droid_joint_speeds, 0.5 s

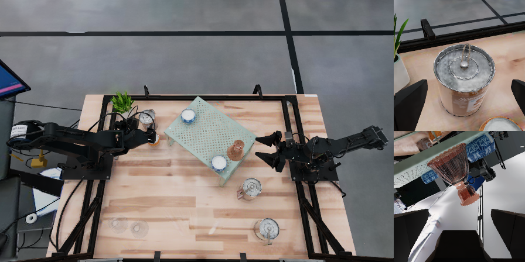R joints 16 11 5 5 28 28, 15 -214 228, 21 98 -2, -86 19 47, 80. L joints 9 63 19 -7 -51 -46, 168 258 110, 83 -24 -50, -28 -96 0, 79. Camera -312 11 1056, 43 0 -90, 1 -100 0

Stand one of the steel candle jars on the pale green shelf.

[0.00, 0.00, 0.00, 0.00, 0.00, 0.00, 0.00, 0.42, 0.71, -0.11, 1.12, 0.28, 0.40, 0.00]
